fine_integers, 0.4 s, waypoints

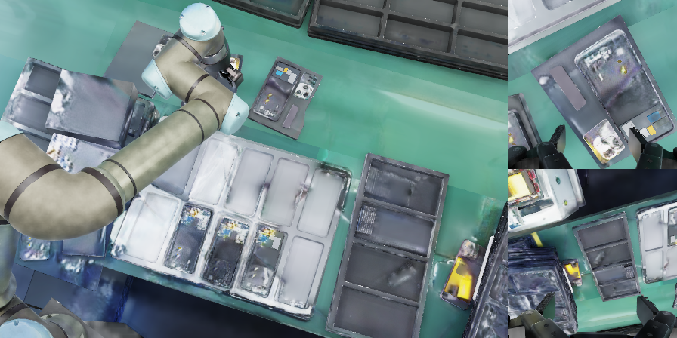R 374 -327 422, 47 0 -88, -2 100 -1, 88. L 752 339 70, 15 -1 -99, 12 99 1, 70. Camera 295 -78 1383, 22 15 -96, 58 -82 0
37355,-32735,42181,-277,26559,-51,8758,75222,33888,7032,1808,29842,-20,6954

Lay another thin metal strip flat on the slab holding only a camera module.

37356,-32734,42182,-277,26559,-51,8760,73293,17710,7133,7797,30145,-58,7001
